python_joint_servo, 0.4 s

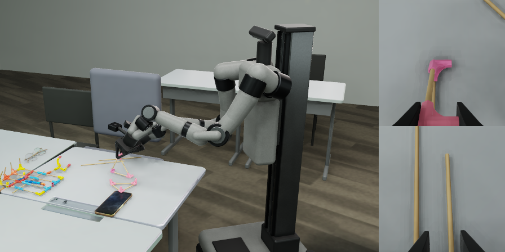R joints 13 14 3 -120 14 47 6, 583 -243 43, 84 -5 -54, -6 -100 0, 21. L joints -23 -8 -30 -86 -11 70 -27, 612 -91 89, 41 -41 -82, -71 -70 -1, 23. Torso joints 452. Base. Camera 739 1604 832, -23 -91 -34, -97 24 0
right.servo_j([0.219, 0.243, 0.048, -2.095, 0.241, 0.815, 0.104])
right.gripper.move(0.021)
left.servo_j([-0.400, -0.144, -0.519, -1.506, -0.195, 1.219, -0.471])
left.gripper.move(0.023)
torso.move(0.452)
base.move(0.000, 0.000, 0.000)

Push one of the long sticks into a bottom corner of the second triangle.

right.servo_j([0.191, 0.233, 0.049, -2.025, 0.229, 0.794, 0.089])
right.gripper.move(0.020)
left.servo_j([-0.400, -0.142, -0.519, -1.504, -0.193, 1.220, -0.475])
left.gripper.move(0.000)
